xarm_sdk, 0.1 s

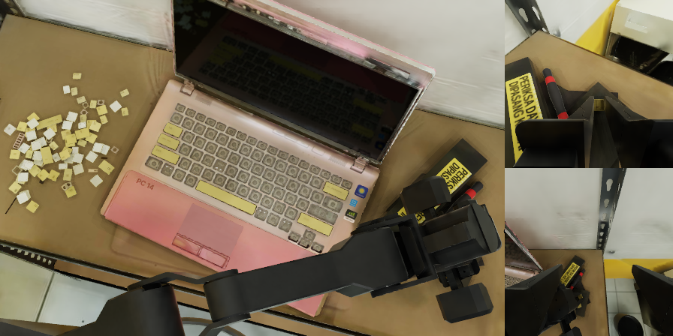R 356 -311 263, 74 1 -67, 0 -100 -1, 85. L 334 -263 31, 35 -62 -71, -87 -50 1, 11. Camera 127 -4 877, 27 7 -96, 25 -97 0
right.set_servo_cartesian([355.9, -311.0, 263.3, -179.0, -47.9, -0.8])
right.set_gripper_position(841)
left.set_servo_cartesian([333.8, -262.6, 31.4, 179.6, -45.1, -59.9])
left.set_gripper_position(112)

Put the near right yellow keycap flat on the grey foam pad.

right.set_servo_cartesian([355.9, -310.9, 263.6, -178.9, -48.0, -0.9])
left.set_servo_cartesian([333.8, -262.4, 23.8, 179.4, -44.8, -60.0])
left.set_gripper_position(93)
